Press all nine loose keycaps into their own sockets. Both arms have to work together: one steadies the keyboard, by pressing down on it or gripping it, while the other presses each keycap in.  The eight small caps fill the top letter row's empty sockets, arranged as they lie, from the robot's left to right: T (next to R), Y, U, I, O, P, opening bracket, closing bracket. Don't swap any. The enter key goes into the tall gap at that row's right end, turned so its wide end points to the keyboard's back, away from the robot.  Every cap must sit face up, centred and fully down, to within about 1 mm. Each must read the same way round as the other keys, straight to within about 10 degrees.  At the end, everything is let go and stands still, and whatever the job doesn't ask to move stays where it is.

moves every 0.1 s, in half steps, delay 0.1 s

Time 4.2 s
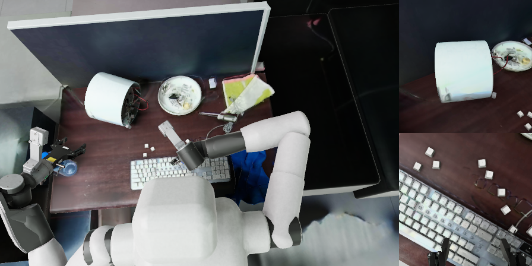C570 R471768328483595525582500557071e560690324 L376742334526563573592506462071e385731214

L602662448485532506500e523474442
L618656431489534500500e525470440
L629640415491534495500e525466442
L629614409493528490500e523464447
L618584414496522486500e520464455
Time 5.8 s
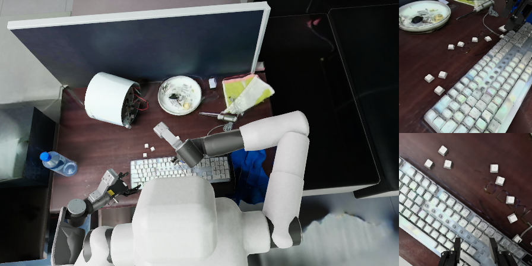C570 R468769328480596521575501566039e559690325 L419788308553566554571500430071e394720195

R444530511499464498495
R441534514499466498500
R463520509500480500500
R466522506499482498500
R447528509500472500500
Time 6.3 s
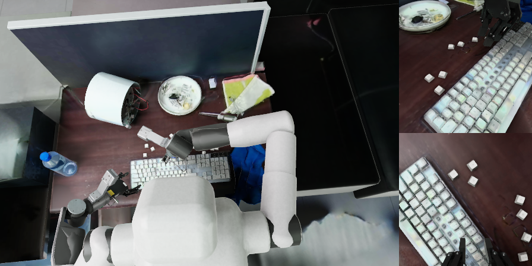C570 R454776331474595515551500586026e548693326 L419788308553566554571500430071e394720194

R457524507500478500500
R459526506499480498500
R446530510499472498500
R457524507499480498500
R460524508500478500500
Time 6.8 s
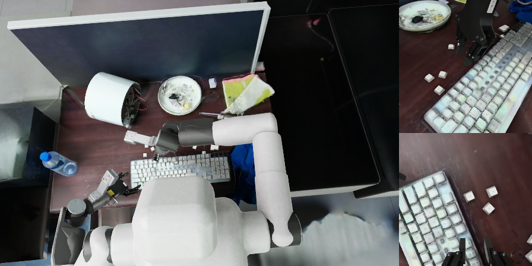C570 R441782334472596509530500595026e537696326 L419788308553566554571500430071e394720194

R455526510500472500500e445484497
R464522508499480498500e449480498
R471514512504482498500
R472514512502480499500
R475512508502482499500
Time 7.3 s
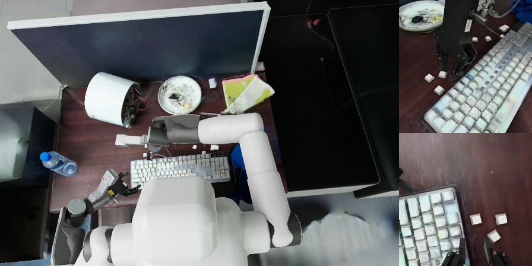C570 R432787335470595502510501600026e526694326 L419788308553566554571500430071e394720194

R481510510502486499500
R489506505502492499500
R492506506502492499500e490510496
R489506505500488500500e487512495
R485508500498488501500
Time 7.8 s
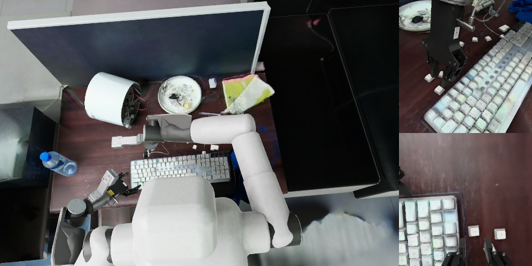C570 R428789337471596500499500600026e520693324 L419788308553566554571500430071e394720194

R486506502500486500500
R489508505502486499500
R492504506502492499500
R494504496
R496500495
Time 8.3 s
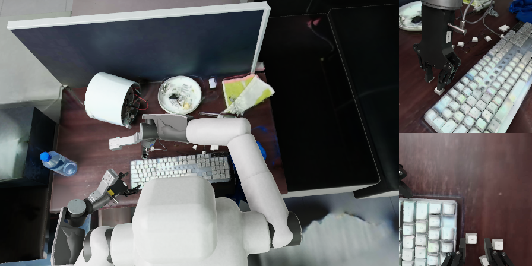C570 R425791337471596497488500599026e517696323 L419788308553566554571500430071e394720194

hold
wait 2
R500516500
R500534500
R500536496
R500528494
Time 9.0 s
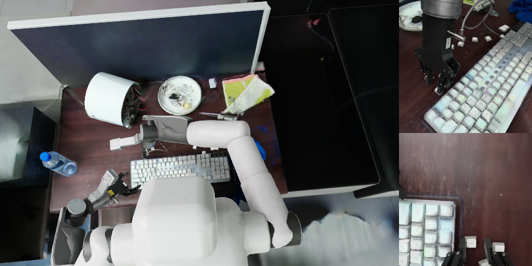C570 R425794338471596497487499599026e517700322 L419788308553566554571500430071e394720194

R499516498
R499508498
R498504496498500501485
R501502497498500501485
R500502500500500500490
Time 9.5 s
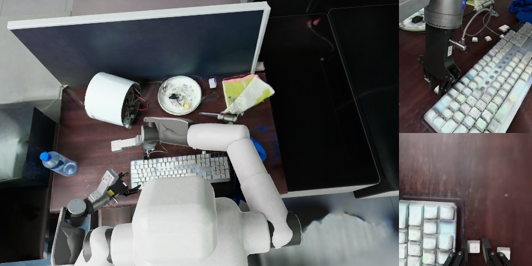C570 R425797337471596496488500599018e517704321 L419788308553566554571500430071e394720194

R500502500500500500495
R500486500500500500495
R500470500500500500495
R498458501500500500505e514494507
R501456502e516494506
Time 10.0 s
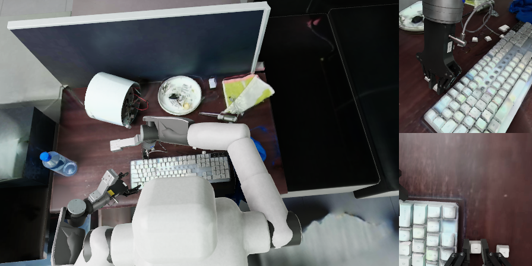C570 R425795337471596496487500599015e517703322 L419788308553566554571500430071e394720194

R516468476
R537480458501502502500
R545492448
R541498448
R534500457498502501500
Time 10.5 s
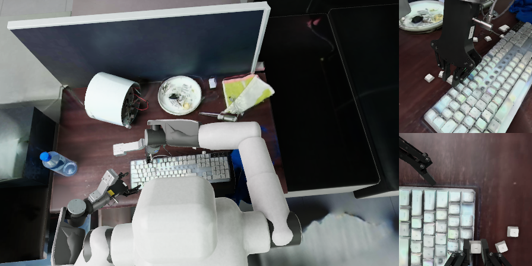C570 R432788330471596497489499599015e528705324 L419788308553566554571500430071e394720194

R526500465
R515500479e515488505
R512500482e509480507
R517500493
R518502486
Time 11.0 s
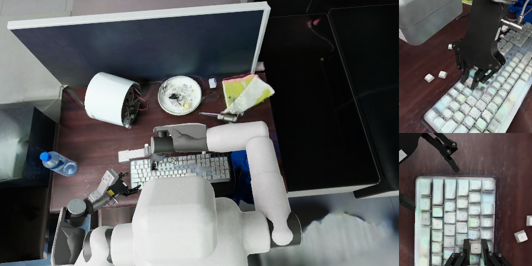C570 R436788323470595497490500599015e534706324 L419788308553566554571500430071e394720194

R516504487
R512502486498502501500e509484505
R510500487e505476507
R516500496
R512500493
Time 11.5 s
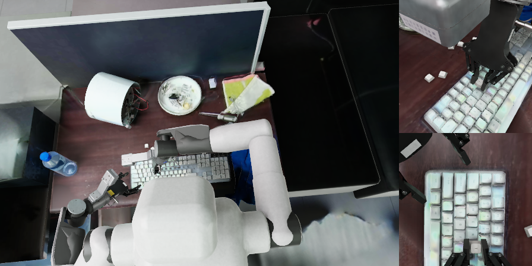C570 R439788320470595497490500600015e536704325 L419788308553566554571500430071e394720194

R508502494
R503502497e497488503
Re497488503
hold
hold
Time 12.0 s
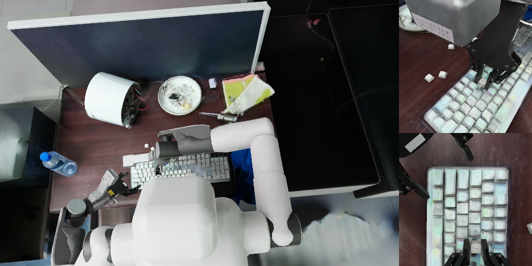C570 R440788319470595497490501600015e537703325 L419788308553566554571500430071e394720194

hold
R500506500 L500502500500500500460
R500512500 L500506500500500500460
R500512500 L500506500500500500460
R500510500e491482504 L501506502500500500461
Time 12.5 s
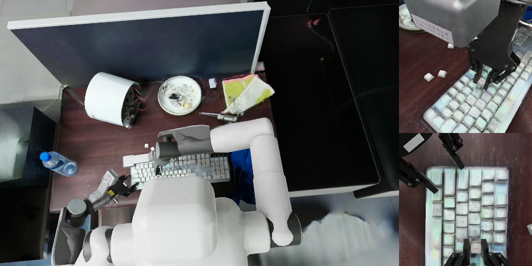C570 R440789319470595497490500600015e537703325 L419789307553566554571500430034e394720195

R500506500500502500514e489476505 L501506502500500500473
R502500506502500499510 L501504502500500500490
R501500502502500499506 L499504503
L499506503
R501496497 L499506503
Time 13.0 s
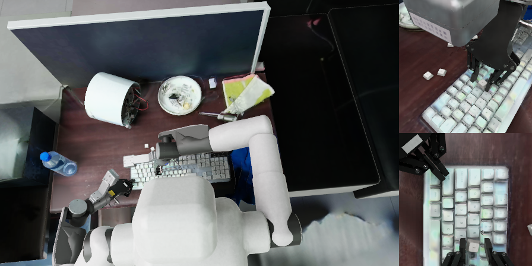C570 R440790320470595498491499600025e535700326 L419790308553566554571500430000e394720195

R500490496e495478504 L501504502
R502490499500500489475e468468502 L501504502
R504496505503498477475 L499506503
R501500502504498472486 L499506503
R500502500504500472500 L498506501
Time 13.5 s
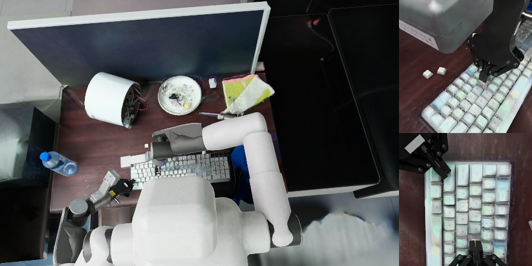C570 R441789319481598498491500600000e529695326 L419792308553566554571500430000e394721195

R501502502503500475500 L500506500
R499500503503500475500e446494486 L499508498
R499504503502500484500e470502491 L497508497
R496508500502500495500 L497508497
R499510498 L497508497
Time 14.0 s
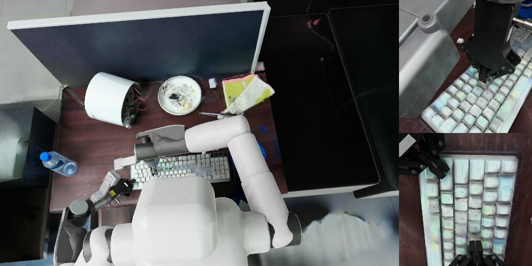C570 R442790320498600500491500600000e517694323 L420792308553565554571501429000e394721196

R501510497 L496508495
R499508498 L496508495
R499510498 L496508495
R499510498 L496508495
R499510498 L496508495
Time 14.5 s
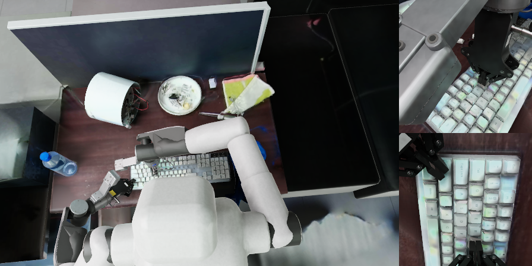C570 R442792320499600501491499600000e517696323 L420792308553565554571501429000e394721196

R499508498 L496508495
R499504498 L497506497
L497502499
hold
hold
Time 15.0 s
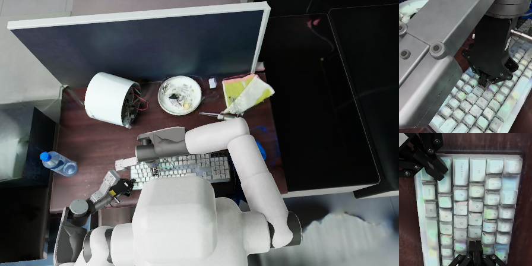C570 R442793320499600500491499600000e517697323 L420792308553565554571500430000e394721196

hold
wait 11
R500486500500500500500
R500472500
R488474529501500508529
R476484551501500517529
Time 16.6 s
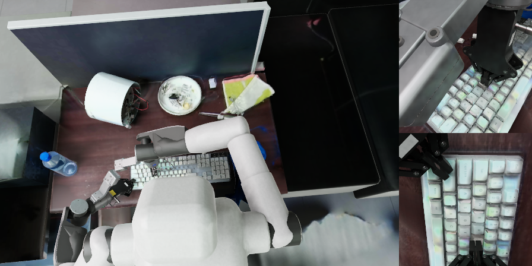C570 R441791319497600498491501600003e517695323 L420792308553565554571500430000e393721196

R475492574503502516522
R472496579502502514505
R475498569503502512500
R476498562503502512500
R476498556503502512500
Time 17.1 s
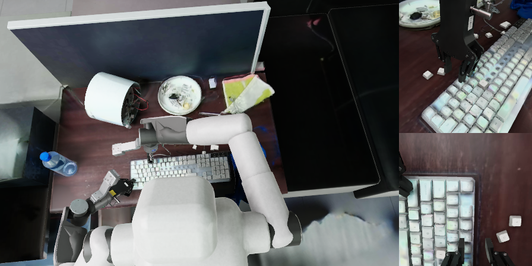C570 R434789333483599497491501600028e517691324 L420792308553565554571500430000e393721196

R479498554502502510500
R481498538499502509500
R488498523
R488500518500502504500
R488502518500500506500
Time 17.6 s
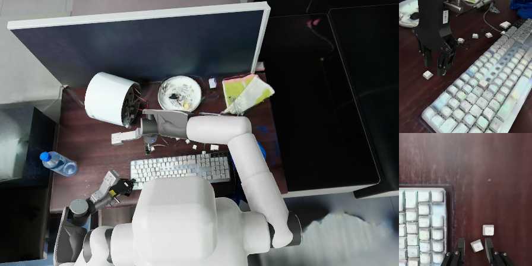C570 R429789342476597498492500600028e517694323 L420792308553565554571500430000e393721196

R490504517499502507500
R493502518500502506500
R494502522
R495502519502500506500
R492502516499502507500
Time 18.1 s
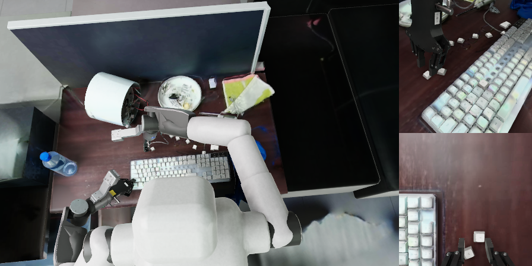C570 R427790346472596498491500600028e517698323 L420792308553565554571500430000e393721196

R496500517
R499498513
R500498504
hold
hold
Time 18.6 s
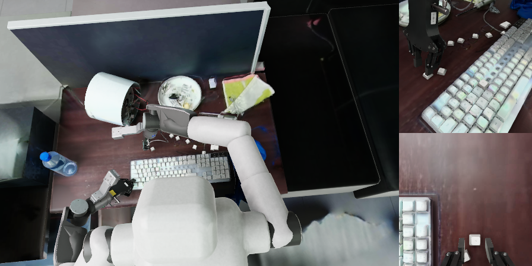C570 R426790348469595497492500600028e517699322 L420792308553565554571500430000e393721196

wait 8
R500518500
R501534502
R498534494
R496528491
R496516491
R497508493
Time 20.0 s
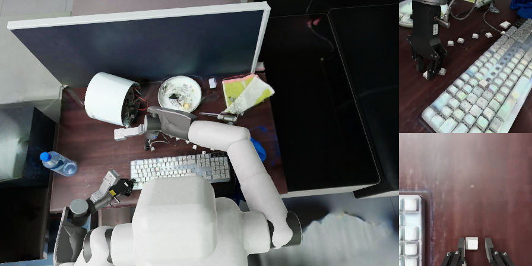C570 R427796349470595498492499600028e517706321 L420792308553565554571500430000e393721196

R497502497498500501482
R497502497498500501482
R497502497498500501488
hold
R499482498
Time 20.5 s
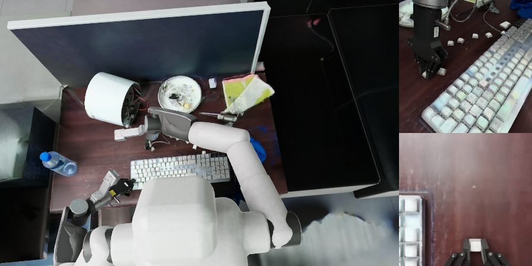C570 R426797348469595498491500600015e518708320 L420792308553565554571500430000e393721196

R499460498
R512450477501500502506
R527452456
R536472441
R537488439
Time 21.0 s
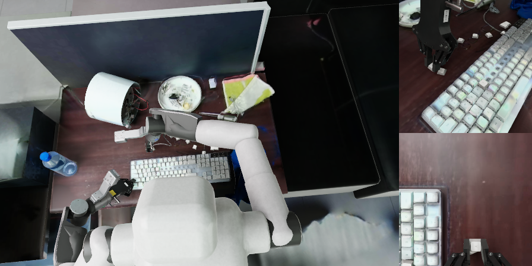C570 R430789343469595499492499600015e526706323 L420792308553565554571500430000e393721196

R537500439
R535500440
R533500445
R527500450
R522500460e524500501
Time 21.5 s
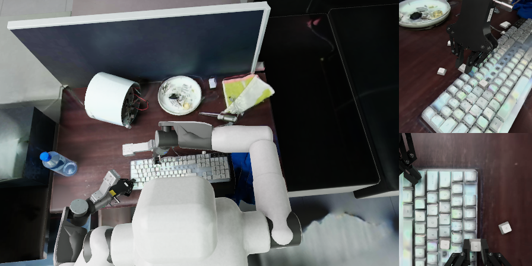C570 R439788329469595499491499600015e538711323 L420792308553565554571500430000e393721196

R513500475e513488505
R513502486
R513500484
R513502479
R508500484e505482507
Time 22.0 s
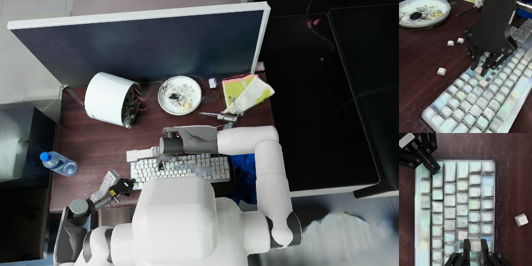C570 R443788324469595498491499600015e542711323 L420792308553565554571500430000e393721196

R506500484e502474510
R510500493
R511500489
R510502487
R504502490e498482505
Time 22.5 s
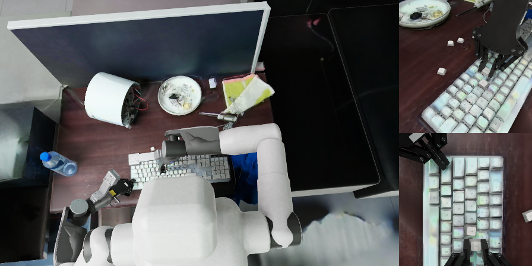C570 R445788321469595498491499600015e544709323 L420792308553565554571500430000e393721196

R500500496e494478507
R500498504
hold
hold
hold
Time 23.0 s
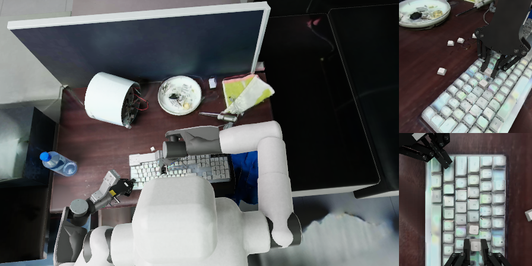C570 R445788320469595498492499600015e544706324 L420792308553565554571500430000e393721196

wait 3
R502506499
R504512500
R504512500e494480507
R504510500e492472508
R503502507502498499514
R502500504502498499510
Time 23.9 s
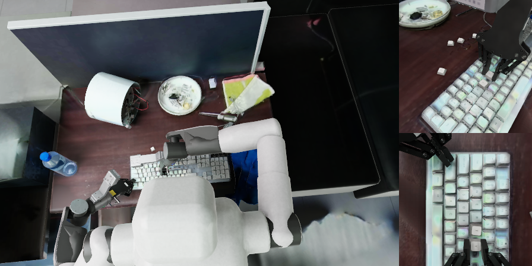C570 R446790319469595497491500600016e543703325 L420792308553565554571500430000e393721196

R499500503502500499506
Re491480504
R500496500e492472506
R502490506
R502494504502500488475
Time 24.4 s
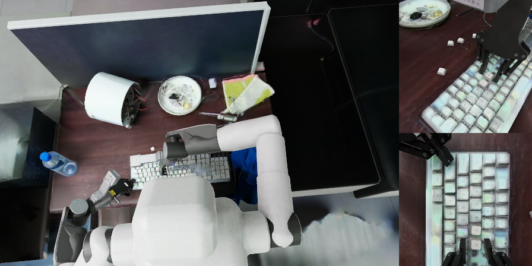C570 R446790320469595497491500600025e541699326 L420792308553565554571500430000e393721196

R502498499501500478475
R496496502504498474487e429466502
R496498502504498474500e424456500
R499500509506498474500 L498506496
R499500507506500474500 L498510494
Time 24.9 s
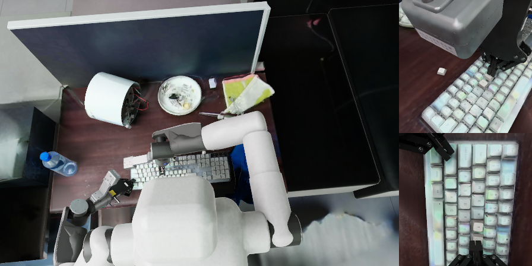C570 R447790319490599498491501600000e529693326 L420792308553565554571500430000e393721196

R498504501503500486500 L498510494
R496506500e472468495 L498510494
R502510504e479464496 L498510494
R503506512 L498510494
R502506504 L498510494
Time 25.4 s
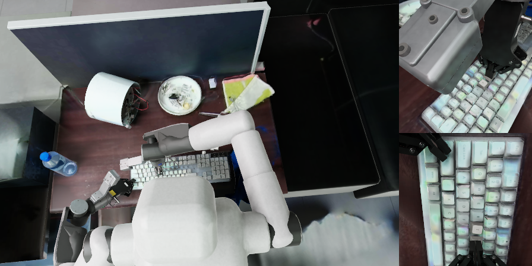C570 R447791320498600500491500600000e519688324 L420792308553565554571501429000e393721196

R500508500 L498508494
R500510500e490492496 L498510494
R500510500e488490497 L498510494
R501506502 L498510494
L498506496
